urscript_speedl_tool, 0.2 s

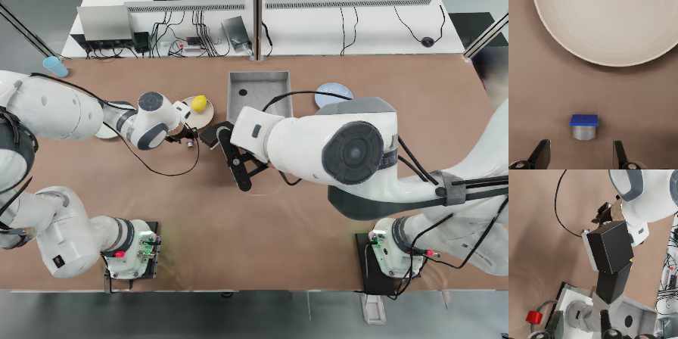R -30 480 264, -39 78 49, -35 -61 71, 32. L -313 858 463, -3 99 16, 98 -1 21, 54. Camera 937, -1 94 35, 100 1 0

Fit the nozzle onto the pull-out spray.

speedl(in_tool([0.000, 0.000, 0.000, 0.00, 0.00, 0.00]), a=5) # right
rq_move(157) # right
speedl(in_tool([-0.009, -0.003, 0.027, -0.01, -0.01, 0.01]), a=5) # left
rq_move(122) # left
